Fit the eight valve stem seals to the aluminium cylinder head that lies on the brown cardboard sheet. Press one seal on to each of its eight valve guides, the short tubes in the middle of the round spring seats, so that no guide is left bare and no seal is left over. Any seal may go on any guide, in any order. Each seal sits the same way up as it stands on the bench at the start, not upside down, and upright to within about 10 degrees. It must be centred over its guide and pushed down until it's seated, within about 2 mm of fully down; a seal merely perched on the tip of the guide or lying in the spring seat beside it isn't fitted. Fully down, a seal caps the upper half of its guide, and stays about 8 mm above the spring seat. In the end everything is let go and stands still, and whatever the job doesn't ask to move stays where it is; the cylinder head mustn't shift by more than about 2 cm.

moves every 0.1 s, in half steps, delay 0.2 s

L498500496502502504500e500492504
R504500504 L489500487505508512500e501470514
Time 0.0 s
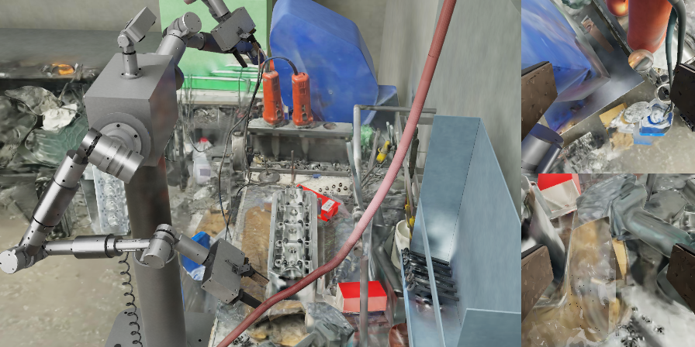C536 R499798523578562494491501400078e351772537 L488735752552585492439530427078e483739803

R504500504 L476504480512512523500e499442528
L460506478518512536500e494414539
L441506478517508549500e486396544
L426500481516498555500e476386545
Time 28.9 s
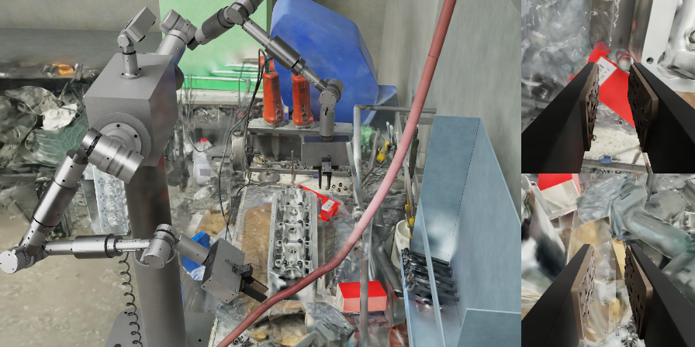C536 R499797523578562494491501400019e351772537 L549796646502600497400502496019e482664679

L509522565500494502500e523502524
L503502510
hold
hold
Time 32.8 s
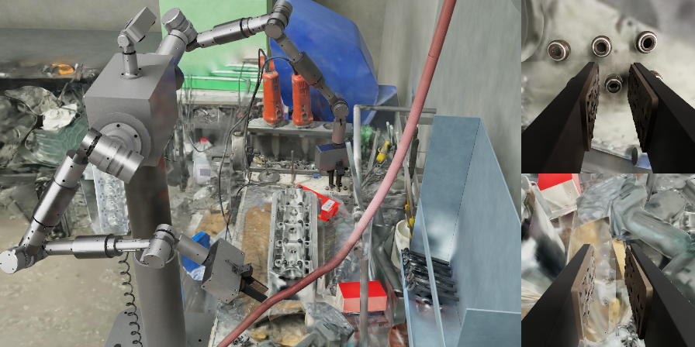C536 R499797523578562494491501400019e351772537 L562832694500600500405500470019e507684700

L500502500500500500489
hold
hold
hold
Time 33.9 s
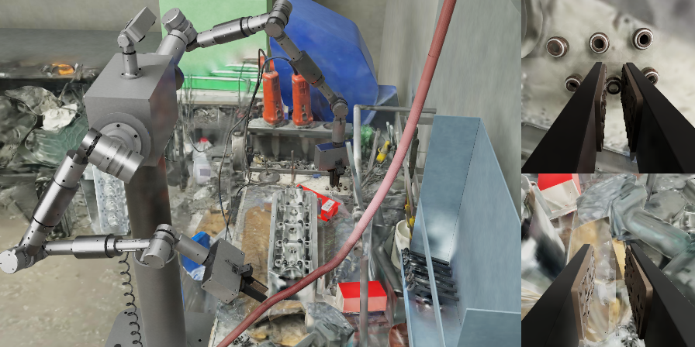C536 R499797523578562494491501400019e351772537 L561832694500600500405500470009e507683700

L502484500
L502494500
hold
hold
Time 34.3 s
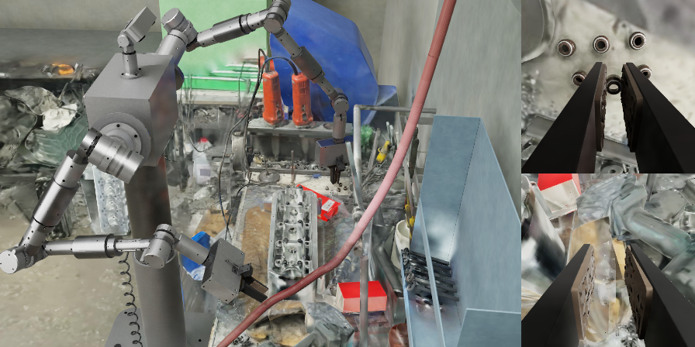C536 R499797523578562494491501400019e351772537 L561827694500600500405500470009e506680700

L496486476498504500500e493490495
L486452419494510499500e473466471
L469408354492516499500e442440444
L440372309492524501500e414424426
L411354298494528499500e387414421
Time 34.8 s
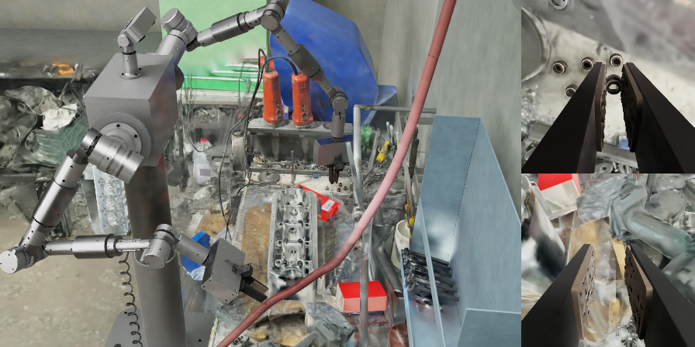C536 R499797523578562494491501400019e351772537 L558820683499600497403499474009e501674696

L389356314500530498500e370418425
L376372350504530498500e365434433
L382396389508524495500e372448449
L404424425508518495500e398466464
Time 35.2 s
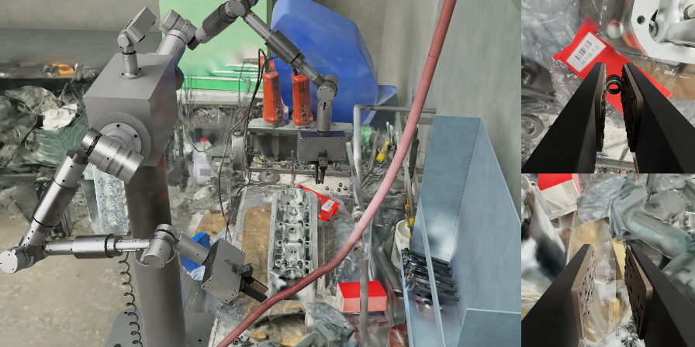C536 R499797523578562494491501400019e351772537 L539791643498600494400498494009e479658680

L442458460506512497500e436482480
L478484486e475494492
L498496498
hold
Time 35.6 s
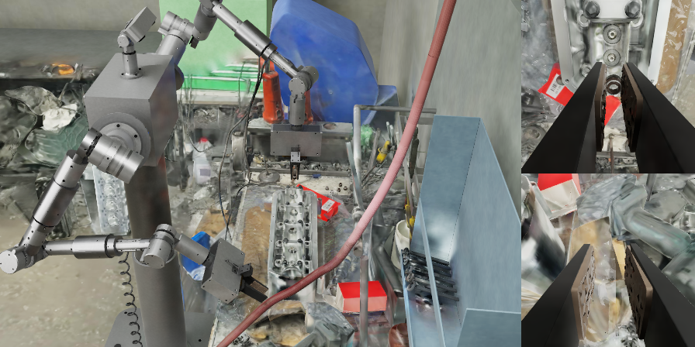C536 R499797523578562494491501400019e351772537 L521777628500600499400500506009e460651673

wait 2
L504536500e516516494
L510614501e544558481
L504668504e560590476
L493640507e546576481
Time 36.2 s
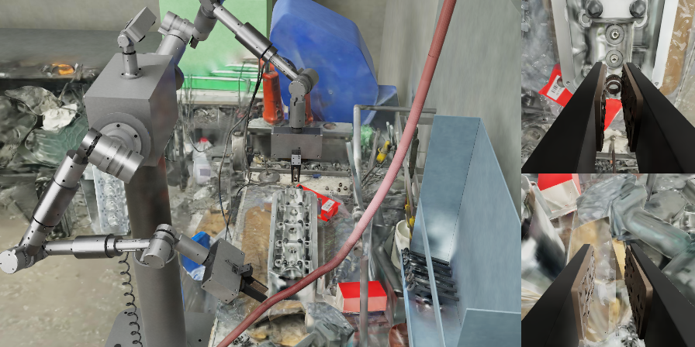C536 R499797523578562494491501400019e351772537 L523783628501600499400501506009e462654672

L489564509e519534494
L498512500
hold
hold
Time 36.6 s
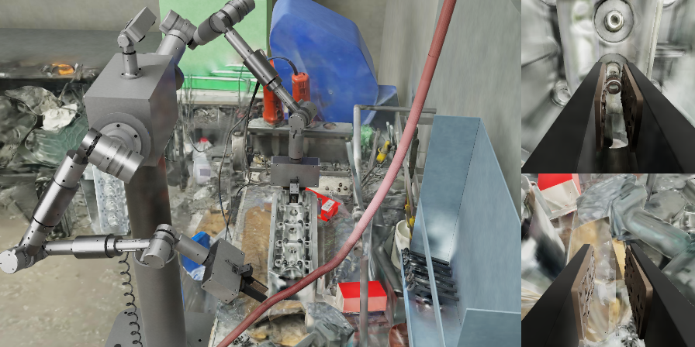C536 R499797523578562494491501400019e351772537 L521806630500600500400500506009e470667669

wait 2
L498504500
L496506502
L496506502
L498504500
L498504500
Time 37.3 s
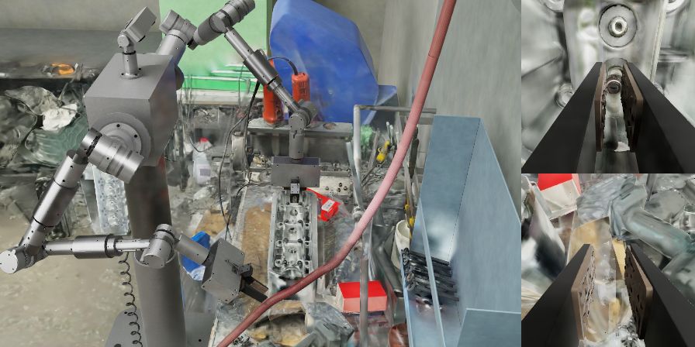C536 R499797523578562494491501400019e351772537 L522806629500600500400500506009e470667669

L498504502
L498504502
L498504500
L498504500
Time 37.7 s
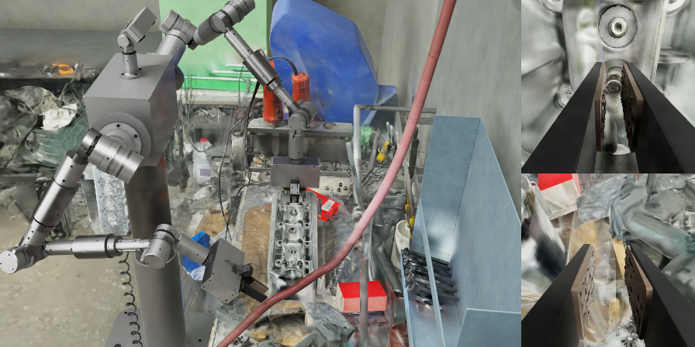C536 R499797523578562494491501400019e351772537 L522806629501600499400501506009e470667669

L498504500
L498504500
L496506502
L496506502
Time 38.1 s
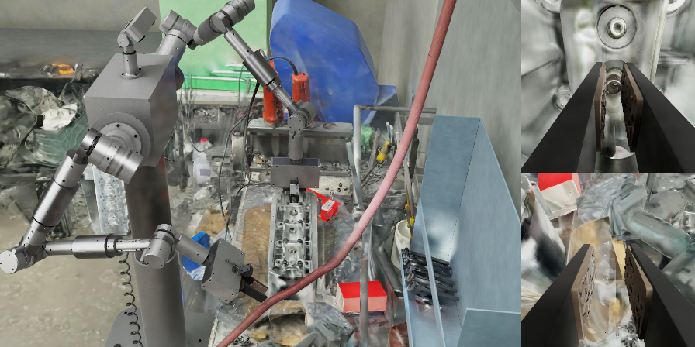C536 R499797523578562494491501400019e351772537 L522807629501600499400501506009e470667669

L498504500
L498502500
hold
hold
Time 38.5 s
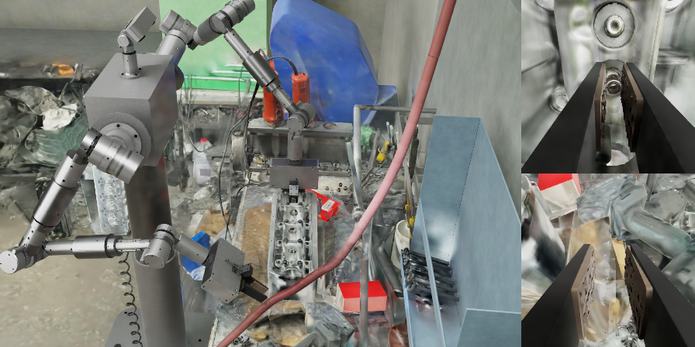C536 R499797523578562494491501400019e351772537 L521808630501600499400501506009e470667669

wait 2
L502500502
L504500502
L504500502
L504500502
L504498502
L504498502
hold
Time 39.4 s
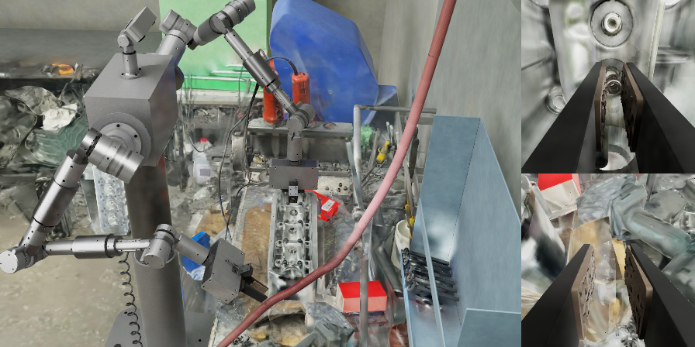C536 R499797523578562494491501400019e351772537 L521809630500600500400500506009e470667669

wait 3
L502502500
L504502500
hold
hold
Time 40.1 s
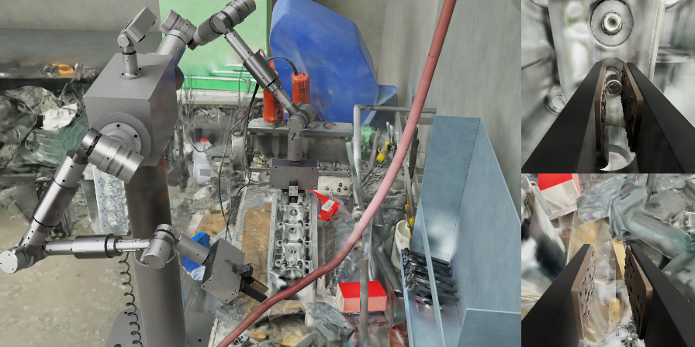C536 R499797523578562494491501400019e351772537 L521809630500600500400500506009e470668669

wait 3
L502500502
L502500500
L500504500
L500504500
L500504500
L502504500
L500506500
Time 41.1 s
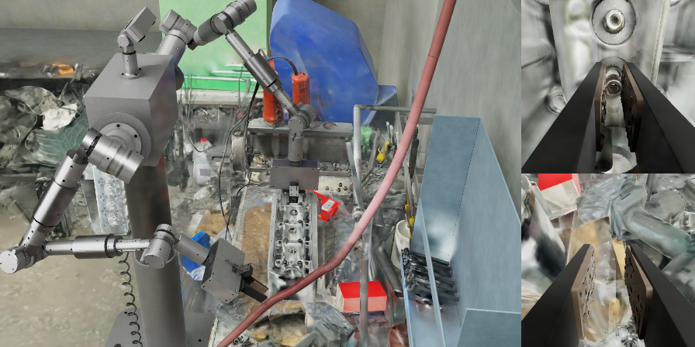C536 R499797523578562494491501400019e351772537 L521809630500600500400500506009e471668669

L500506500
L502504500
L502504500
L500506500
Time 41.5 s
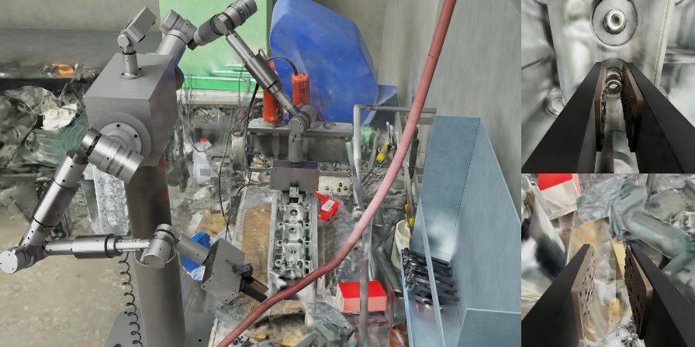C536 R499797523578562494491501400019e351772537 L521810630500600500400500506009e471669669

L500506500
hold
hold
hold
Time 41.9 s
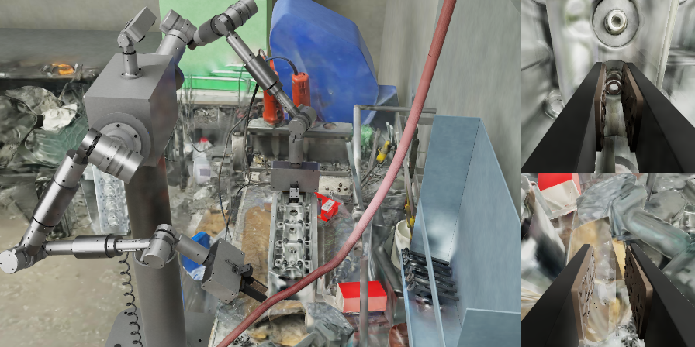C536 R499797523578562494491501400019e351772537 L521811630500600500400500506009e471669668

hold
hold
L500502500500500500510
L500502500500500500510
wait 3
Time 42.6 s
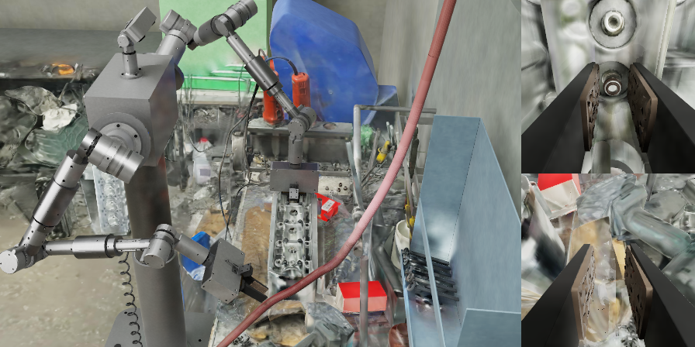C536 R499797523578562494491501400019e351772537 L521811630499600500400499506018e471670668

hold
L498492498
L496484496
L501478494
L505474493
L502486496
L500496498
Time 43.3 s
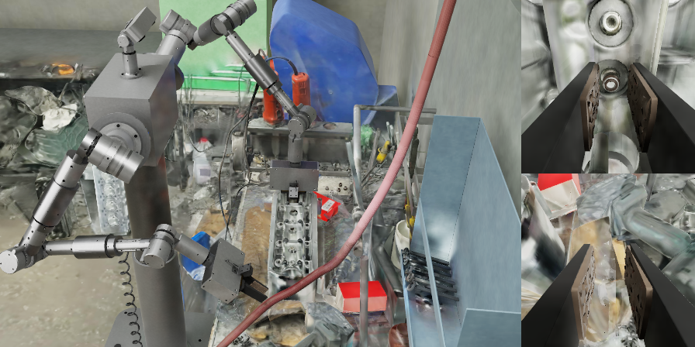C536 R499797523578562494491501400019e351772537 L521809630499600500400499506018e471669668

hold
hold
L502452498e485470508
L500362496e454420521
L495344494e444410524
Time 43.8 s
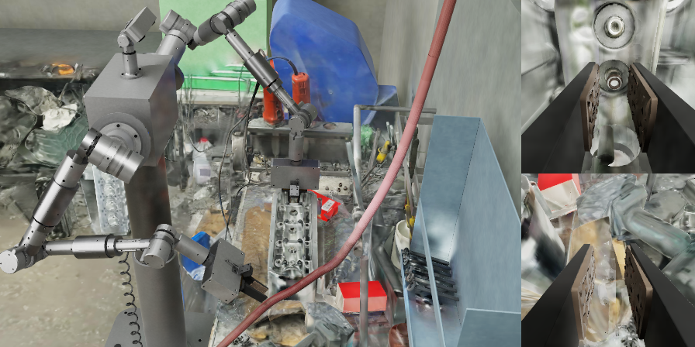C536 R499797523578562494491501400019e351772537 L521806630499600500400499506018e470666669

L497418492e469454513
L501480494
hold
hold
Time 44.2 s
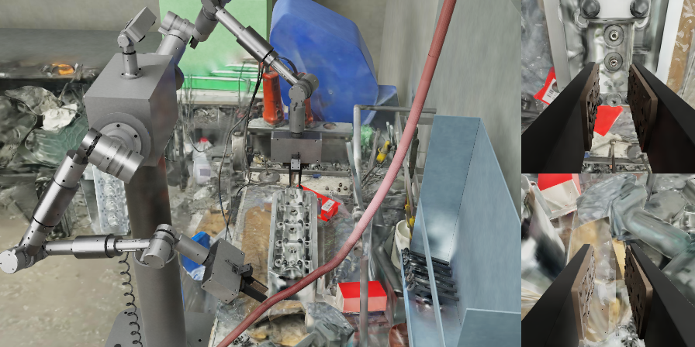C536 R499797523578562494491501400019e351772537 L522783627500600499400501506018e463654673

hold
L522508518498498500500e519500510
L583532570494492501500e570508535
L645566646492486501500e625524568
L665604722494480501500e652544595
L640628773502478502500e648560612
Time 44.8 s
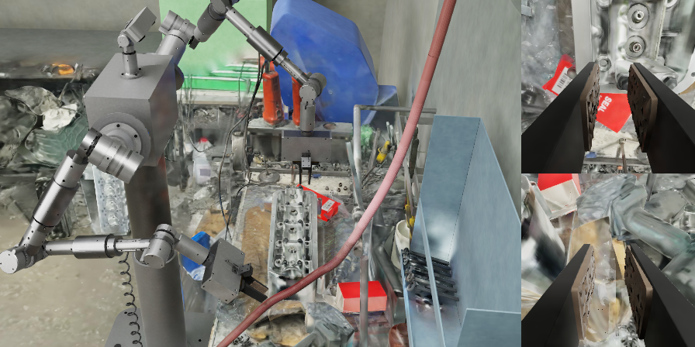C536 R499797523578562494491501400019e351772537 L534788638501600496400501503018e473656678

L588624769508478503500e619564605
L539584685506484501500e572544573
L507534574502494502500e527518529
L501504512
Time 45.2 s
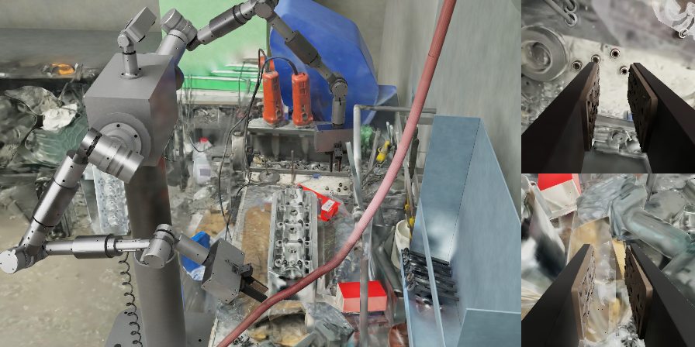C536 R499797523578562494491501400019e351772537 L560810688501600498400501490018e499666697

hold
hold
hold
L510516501502494500500e508518499
